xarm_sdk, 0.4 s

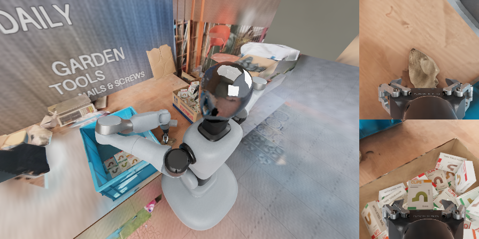R 501 -405 214, 28 38 -88, 81 -58 0, 89. L 358 30 72, 5 -5 -100, -74 67 -7, 102. Camera -190 343 991, 52 -43 -74, -63 -77 0
right.set_servo_cartesian([501.2, -405.5, 214.4, 179.9, -28.3, 54.3])
right.set_gripper_position(745)
left.set_servo_cartesian([357.7, 30.3, 72.3, -175.9, 0.0, -132.4])
left.set_gripper_position(850)

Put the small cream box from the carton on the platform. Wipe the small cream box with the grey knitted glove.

right.set_servo_cartesian([500.8, -404.1, 214.8, 179.9, -28.4, 54.5])
right.set_gripper_position(734)
left.set_servo_cartesian([358.1, 30.0, 53.6, -176.1, 0.1, -132.2])
